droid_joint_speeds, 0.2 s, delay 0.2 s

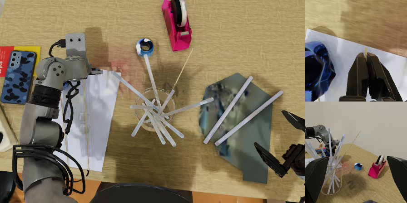R joints 36 -75 -25 -9 88 -34 68, 212 -226 270, 58 81 10, 81 -58 8, 78. L joints -65 44 -23 38 -90 65 51, 367 231 38, 35 17 -92, 23 -97 -9, 2. Camera 149 19 701, 20 -1 -98, 12 -99 4

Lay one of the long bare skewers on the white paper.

[0.00, 0.00, 0.00, 0.00, 0.00, 0.00, 0.00, 0.04, 0.08, 0.00, 0.00, -0.06, 0.01, -0.05, -0.01, 1.00]
